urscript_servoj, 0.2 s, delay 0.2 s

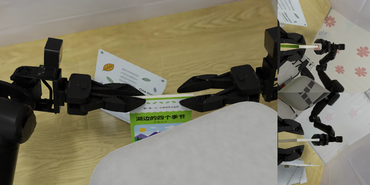R joints 15 -39 -4 -128 -46 47 66, 261 -75 255, -3 99 -14, 82 -6 -57, 35. L joints 3 29 -4 -127 30 60 -75, 267 23 253, -17 -98 -14, -81 6 58, 10. Camera 147 41 885, 21 -3 -98, -12 -99 0
servoj([0.2616, -0.6840, -0.0649, -2.2274, -0.8108, 0.8179, 1.1496]) # right
rq_move(159) # right
servoj([0.0498, 0.5002, -0.0655, -2.2143, 0.5220, 1.0553, -1.3161]) # left
rq_move(228) # left

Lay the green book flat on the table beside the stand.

servoj([0.2790, -0.7049, -0.1039, -2.2127, -0.8180, 0.8068, 1.1851]) # right
rq_move(155) # right
rq_move(255) # left
